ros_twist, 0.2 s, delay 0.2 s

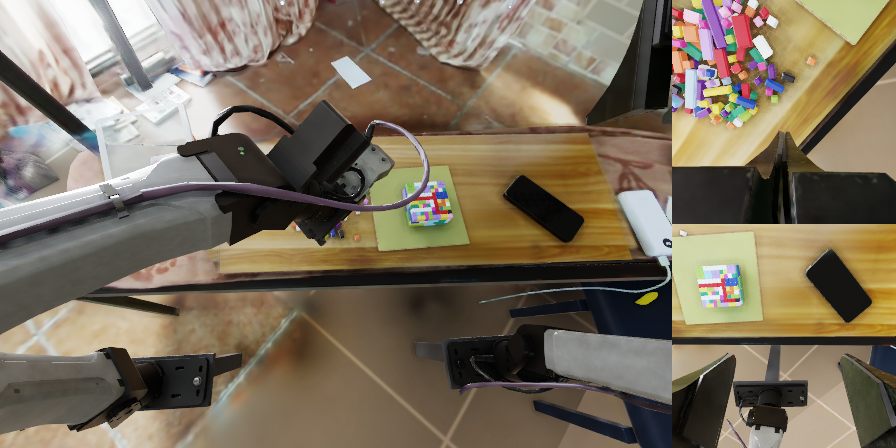R 273 -359 317, 49 -1 -87, -2 -100 0, 87. L 237 -5 111, 29 -40 -87, -81 -59 0, 0. Camera 55 2 557, 37 -4 -93, -6 -100 3

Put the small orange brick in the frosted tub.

right_twist: {linear: {x: 0.000, y: 0.000, z: 0.000}, angular: {x: 0.00, y: 0.00, z: 0.00}}
right_gripper: {position: 0.087}
left_twist: {linear: {x: 0.023, y: -0.056, z: -0.008}, angular: {x: -0.08, y: -0.07, z: -0.44}}
left_gripper: {position: 0.000}
